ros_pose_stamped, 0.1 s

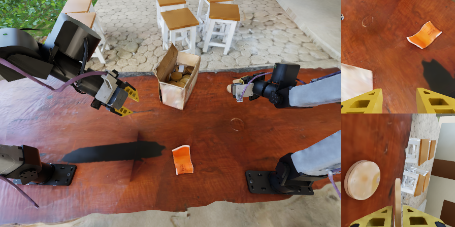R 398 -346 71, 79 36 -50, 46 19 87, 5. L 148 64 228, -8 -73 -68, -84 42 -35, 28. Camera -91 -58 552, 55 4 -84, 4 -100 -2
right_pose: {position: {x: 0.3976, y: -0.3460, z: 0.0712}, orientation: {x: 0.473, y: 0.724, z: 0.423, w: 0.269}}
right_gripper: {position: 0.0046}
left_pose: {position: {x: 0.1477, y: 0.0644, z: 0.2277}, orientation: {x: 0.423, y: -0.813, z: 0.333, w: 0.221}}
left_gripper: {position: 0.0278}

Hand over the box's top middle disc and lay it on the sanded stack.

right_pose: {position: {x: 0.4054, y: -0.3412, z: 0.0567}, orientation: {x: 0.475, y: 0.722, z: 0.425, w: 0.270}}
right_gripper: {position: 0.0000}
left_gripper: {position: 0.0276}
